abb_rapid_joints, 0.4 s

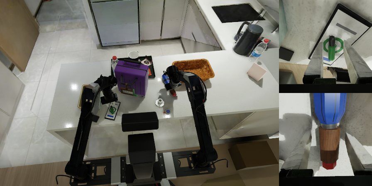R joints 9 146 -109 33 -7 -7, 515 -269 22, 32 -5 -95, 23 -96 13, 56. L joints -21 149 -124 65 1 -32, 411 179 45, -6 0 -100, 20 -98 -1, 34. Camera -155 9 1018, 55 -3 -83, -9 -100 -2
T_ROB_R: MoveAbsJ [8.9,146.0,-109.3,32.9,-6.9,-7.1], vmax, fine, tool0;
T_ROB_R: g_MoveTo 56.2;
T_ROB_L: MoveAbsJ [-21.0,148.7,-123.6,65.1,0.6,-32.3], vmax, fine, tool0;
T_ROB_L: g_MoveTo 33.9;

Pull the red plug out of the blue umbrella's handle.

T_ROB_R: MoveAbsJ [8.5,145.8,-108.6,32.4,-6.7,-7.4], vmax, fine, tool0;
T_ROB_L: MoveAbsJ [-21.1,147.5,-123.4,65.3,0.7,-32.3], vmax, fine, tool0;
